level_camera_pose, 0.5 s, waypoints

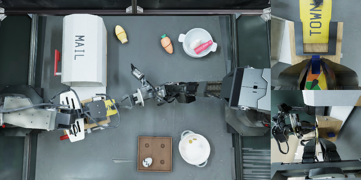R -74 731 19, -96 0 -27, 0 100 1, 4. L -180 715 -8, 14 99 3, 27 -1 -96, 16. Camera 851, 1 99 11, 100 -1 0
R482683255404500473500600501004 L455679248514599503527499404016

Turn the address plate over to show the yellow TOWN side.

R478683254404500473500600502000 L455679248513599503527499404000
